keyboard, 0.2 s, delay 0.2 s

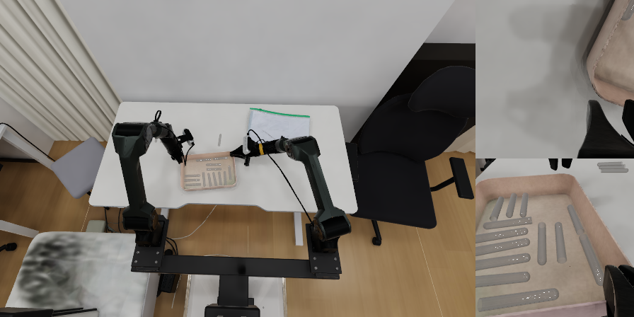R -35 1052 580, -94 35 2, 3 1 100, 4. L -289 1040 556, 6 100 -1, 48 -4 -88, 20. Camera 1106, -1 88 47, 100 1 0

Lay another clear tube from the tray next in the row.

R> x1 L> d10 f1 s13 e4 x1
